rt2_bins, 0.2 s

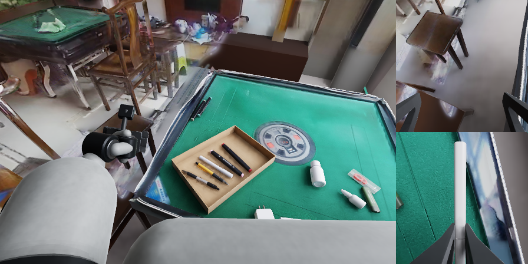R 241 -546 74, 28 -21 -94, -59 -81 0, 10. L 519 311 104, 74 14 -66, 1 -98 -20, 89. Base. Camera 59 57 605, 70 2 -72, 2 -100 -1

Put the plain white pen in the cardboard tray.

0 127 129 127 129 128 128 255 128 128 128 128 128 128 2 128 128 128
